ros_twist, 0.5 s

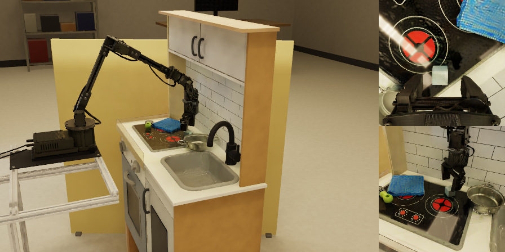R 370 -32 47, 3 -1 -100, 66 75 1, 56. Camera -127 -1312 538, 34 88 -34, 93 -36 1

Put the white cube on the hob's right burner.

twist: {linear: {x: -0.001, y: 0.000, z: -0.048}, angular: {x: 0.01, y: 0.00, z: -0.01}}
gripper: {position: 0.016}
